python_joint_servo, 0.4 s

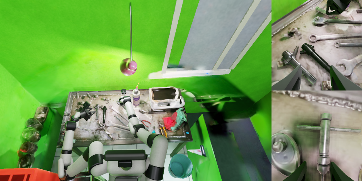R joints -21 -30 -2 -58 -12 61 8, 600 38 42, 46 9 -88, 21 -98 1, 32. L joints 25 52 43 -137 32 45 -57, 432 289 195, 58 -57 -58, -70 -71 -1, 39. Camera -150 -43 1337, 56 -1 -83, -2 -100 0
right.servo_j([-0.372, -0.517, -0.039, -1.018, -0.203, 1.066, 0.135])
right.gripper.move(0.032)
left.servo_j([0.438, 0.911, 0.752, -2.398, 0.558, 0.787, -1.003])
left.gripper.move(0.039)

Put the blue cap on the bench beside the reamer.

right.servo_j([-0.381, 0.006, -0.568, -1.687, -0.032, 1.470, -0.155])
right.gripper.move(0.033)
left.gripper.move(0.040)
